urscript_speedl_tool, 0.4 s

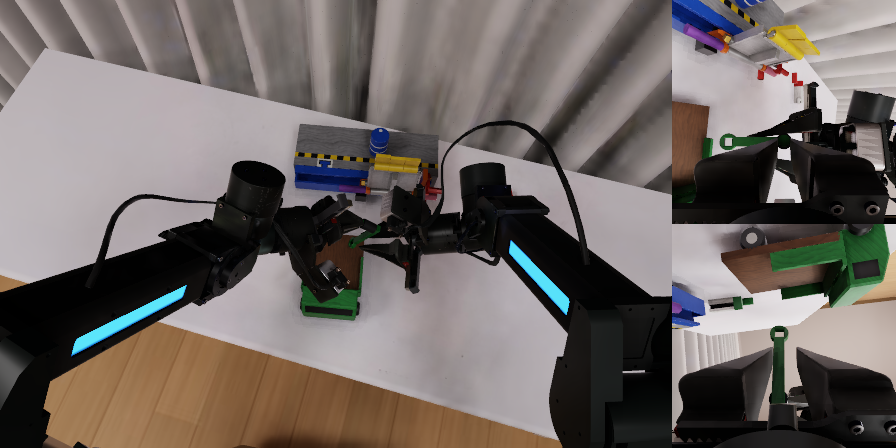R 52 644 243, -88 46 8, -16 -14 -98, 19. L 29 592 253, 80 52 29, 54 -84 3, 9. Camera 763, 0 92 39, 100 0 0

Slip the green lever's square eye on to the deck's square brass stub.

speedl(in_tool([0.001, 0.001, -0.026, 0.00, 0.00, 0.00]), a=5) # right
rq_move(193) # right
speedl(in_tool([0.003, 0.002, 0.000, 0.00, -0.01, 0.01]), a=5) # left
rq_move(255) # left
